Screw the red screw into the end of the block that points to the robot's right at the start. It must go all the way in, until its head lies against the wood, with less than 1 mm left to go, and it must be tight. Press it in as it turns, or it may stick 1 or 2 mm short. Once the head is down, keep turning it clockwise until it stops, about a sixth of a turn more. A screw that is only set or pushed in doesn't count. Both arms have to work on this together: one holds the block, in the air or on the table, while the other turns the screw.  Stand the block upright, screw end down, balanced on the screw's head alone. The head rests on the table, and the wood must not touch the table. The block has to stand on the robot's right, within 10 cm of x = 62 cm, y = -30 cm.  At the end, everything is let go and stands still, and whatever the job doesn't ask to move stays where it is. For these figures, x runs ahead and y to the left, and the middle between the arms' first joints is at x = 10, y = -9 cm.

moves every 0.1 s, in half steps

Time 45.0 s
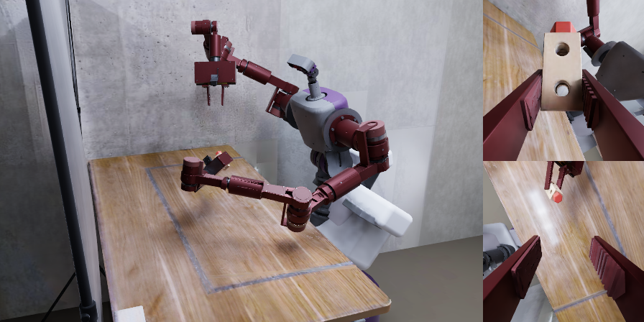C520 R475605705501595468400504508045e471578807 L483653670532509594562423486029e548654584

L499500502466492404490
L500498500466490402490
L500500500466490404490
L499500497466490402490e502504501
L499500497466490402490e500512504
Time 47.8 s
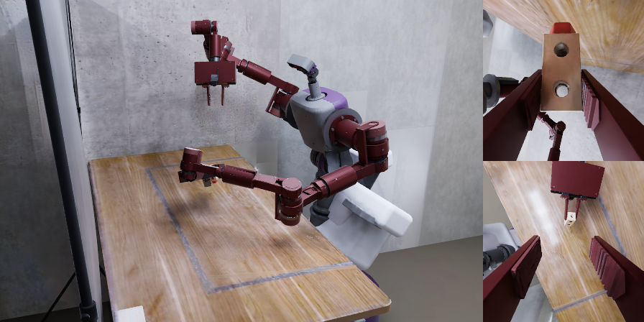C520 R475605705501595468400504508045e471578807 L470669689519531593404523512029e541650591

L416576616464476516490e462492562
L418560610469476520490e465492564
L427538603478478524490e471494560
L438518590485484524490e477494551
L455506569490488520490e482494542
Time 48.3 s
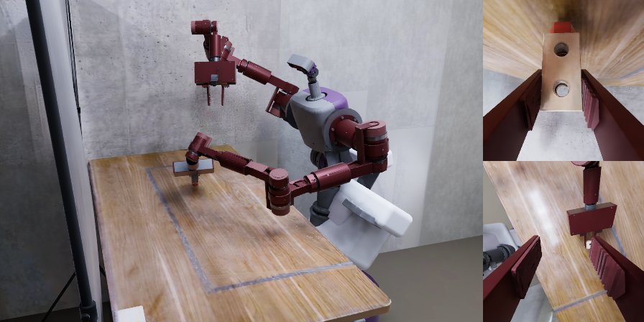C520 R475605705501595468400504508045e471578807 L448683720491555583401504486029e532648608

L476502542495494513490e491498524
L494500517e496498511
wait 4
L500502500
hold
L500504500
L500506500
L500506500
L500506500
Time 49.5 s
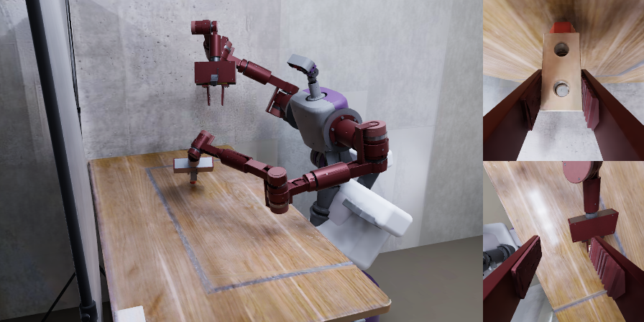C520 R475605705501595468400504508045e471578807 L447683724487556582401500485029e531648610

L500506500
L500506500
L500506500
L500504500
L500506500
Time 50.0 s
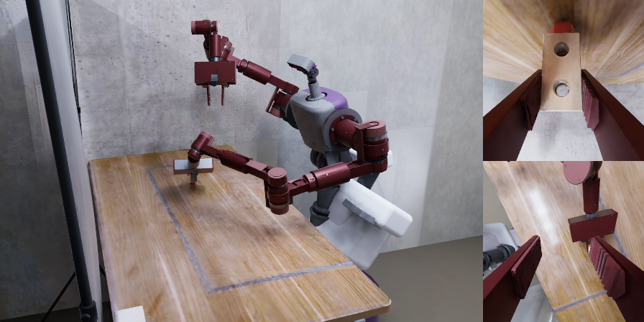C520 R475605705501595468400504508045e471578807 L446684724487556582401500485029e531648610

L500506500
L500506500
L500504500
L500504500
L500504500
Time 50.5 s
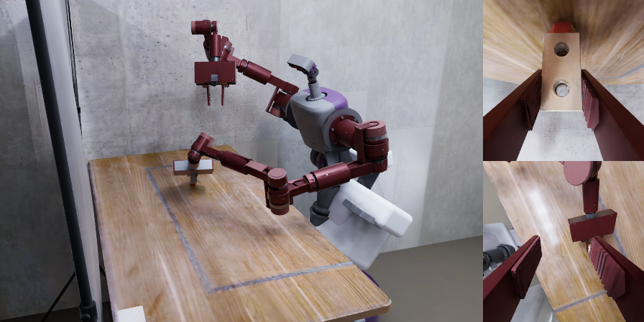C520 R475605705501595468400504508045e471578807 L446685723487556582401500485029e531649611

L500506500
L500506500
L502506501
L500500500
L500500500
L500500500
hold
L500502500500500500529
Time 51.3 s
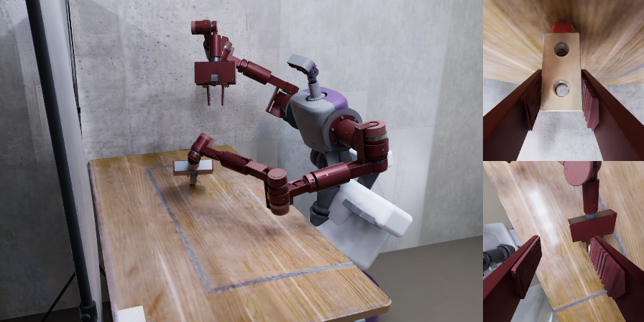C520 R475605705501595468400504508045e471578807 L446686724487556582401499484034e532649611

L502502501500500500529
L500502500500500500518
hold
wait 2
L503490493
L503480486
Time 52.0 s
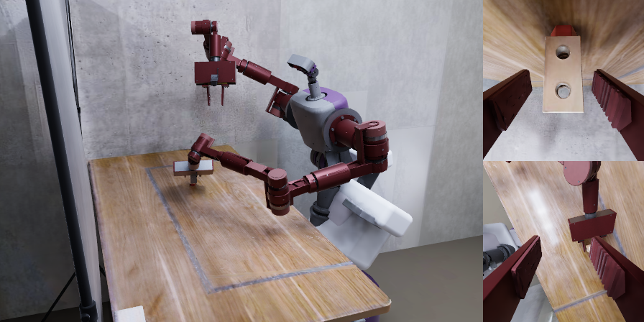C520 R475605705501595468400504508045e471578807 L447685723487556582401500484057e532649609

L502460471
L505444457
L505430446
L507422443
L505436453
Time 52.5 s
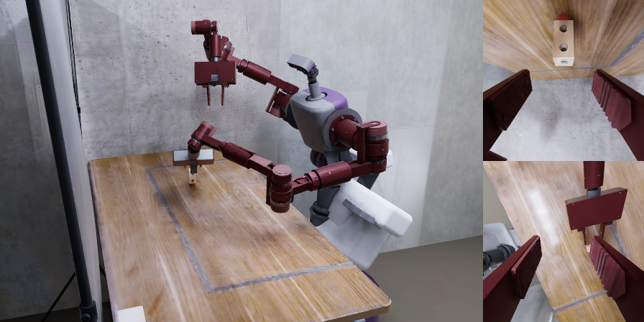C520 R475605705501595468400504508045e471578807 L448669711487556582401500485057e534642601

L503454465
L502476484
L500496496
hold
hold
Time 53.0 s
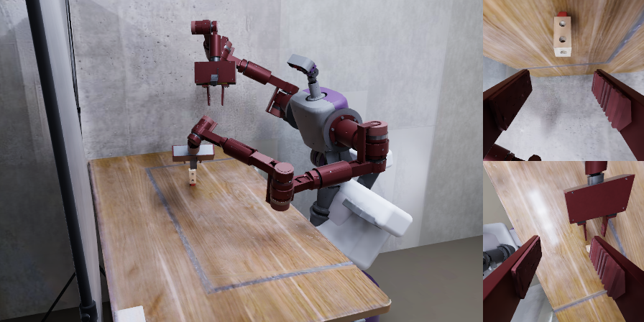C520 R475605705501595468400504508045e471578807 L449664707487556582401499484057e535639598

hold
hold
hold
hold
hold
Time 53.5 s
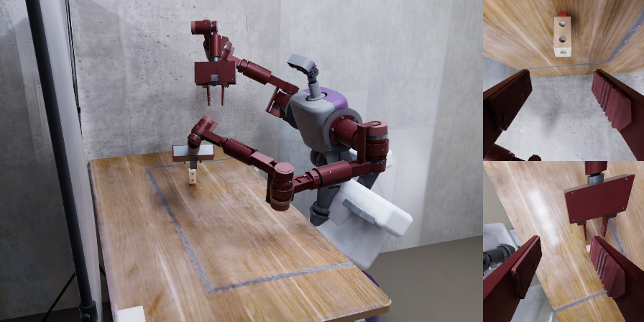C520 R475605705501595468400504508045e471578807 L449664707487556582401499484057e535639598

hold
hold
hold
hold
hold
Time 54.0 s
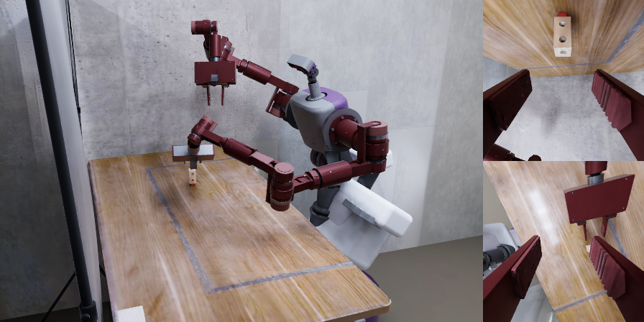C520 R475605705501595468400504508045e471578807 L449664707487556582401499484057e535639598

done
